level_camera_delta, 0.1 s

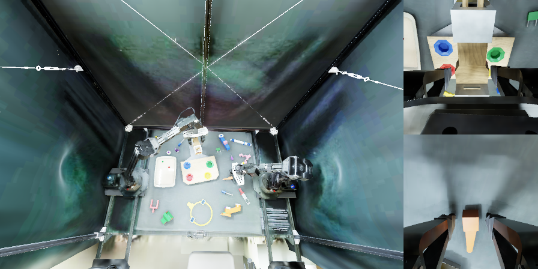R 244 1227 258, -18 98 -5, 21 -1 -98, 34. L -10 1015 424, 6 97 -26, 98 0 21, 53. Camera 1240, 2 90 44, 100 -2 0

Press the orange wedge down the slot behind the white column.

R497499501500500502499 L500500500500500500501
